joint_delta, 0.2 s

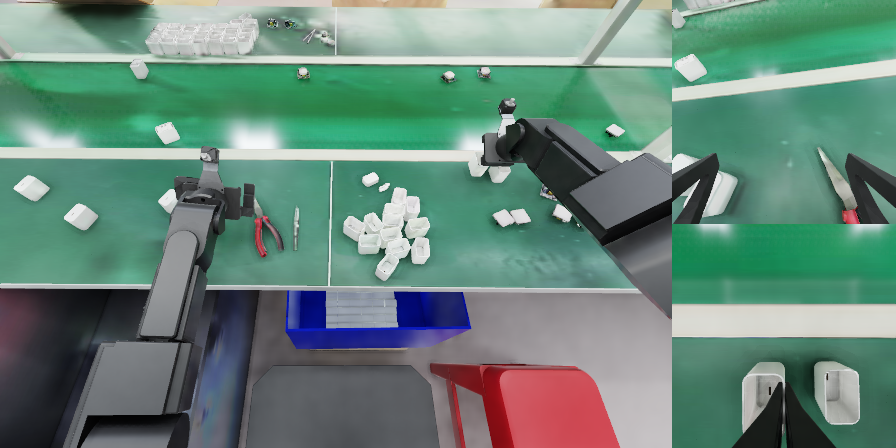R joints -44 26 41 -39 -48 -2 46, 718 -350 62, 45 1 -90, 0 -100 -1, 2. L joints 6 -9 -1 86 0 0 -36, 605 264 101, 83 8 -55, -2 -99 -16, 99. Torso joints 12. Base. Camera 216 26 621, 49 -1 -87, 0 -100 0

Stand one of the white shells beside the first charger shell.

R491488500552503520482498 B500500500
